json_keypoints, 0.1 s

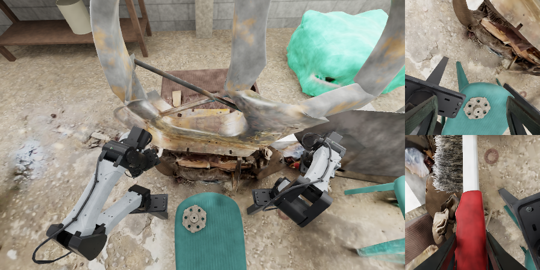R 100 -433 609, 6 -16 -99, -90 42 -12, 30. L 123 260 680, 21 -8 -97, 44 -88 17, 74. Camera -160 48 1379, 52 -3 -86, -5 -100 0
{"right": {"points": [93.4, -414.6, 727.3, 122.8, -444.0, 612.0, 77.9, -423.0, 606.0]}, "left": {"points": [97.7, 270.0, 797.1, 143.3, 218.7, 688.1, 101.7, 301.4, 672.2]}}

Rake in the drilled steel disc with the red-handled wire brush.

{"right": {"points": [107.2, -384.8, 755.6, 133.3, -397.0, 638.7, 114.2, -391.7, 635.6]}, "left": {"points": [97.7, 270.0, 797.2, 143.5, 218.6, 688.2, 102.0, 301.3, 672.2]}}
